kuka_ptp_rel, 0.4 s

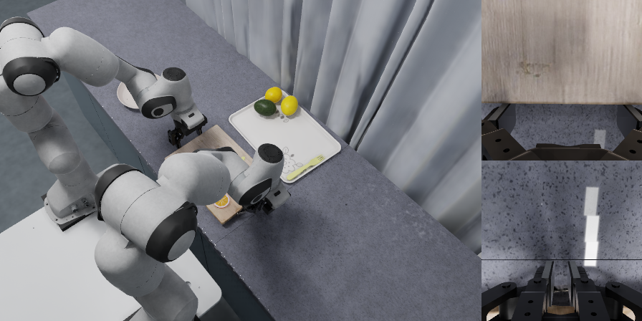R joints 10 -5 0 -151 7 143 48, 408 -212 36, -5 6 -100, -100 -2 5, 13. L joints -6 -5 -12 -154 -8 150 33, 396 162 27, 1 -5 -100, -100 -2 0, 84. Camera -25 -664 1265, 35 43 -83, 78 -63 0

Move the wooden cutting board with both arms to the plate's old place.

R: PTP_REL {A1 -5.25, A2 -0.84, A3 -5.28, A4 -1.19, A5 -1.86, A6 -0.60, A7 -8.74}
L: PTP_REL {A1 -3.40, A2 5.27, A3 -4.45, A4 6.27, A5 3.54, A6 -0.44, A7 -11.35}
L: GRIP(84.7)
